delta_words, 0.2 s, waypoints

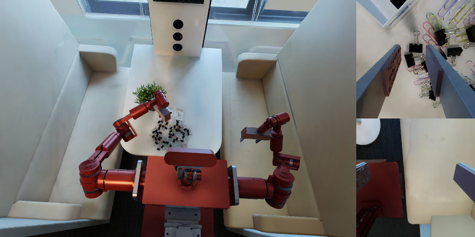R 482 1111 411, 1 100 4, 100 0 -8, 94. L -88 1154 590, 1 100 1, 60 0 -80, 27. Camera 1201, 2 89 45, 100 -2 0

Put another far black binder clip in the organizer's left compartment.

R right 0 L left 1 down 17 near 1 cw 3 tipleft 1 open 1
